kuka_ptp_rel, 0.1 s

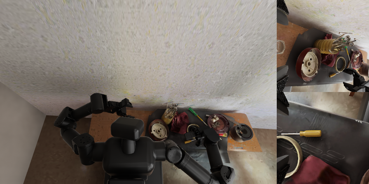R joints 58 -50 -42 -112 33 -20 72, 175 -522 87, 0 0 -100, 97 25 0, 82. L joints -57 48 -46 -137 79 72 -5, 328 -16 307, 12 -70 -71, -98 -18 0, 82. Camera -125 -49 1398, 51 0 -86, 0 -100 0

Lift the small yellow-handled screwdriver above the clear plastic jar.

R: PTP_REL {A1 -0.09, A2 0.42, A3 1.45, A4 -0.41, A5 1.13, A6 0.67, A7 -0.85}
R: GRIP(42.9)
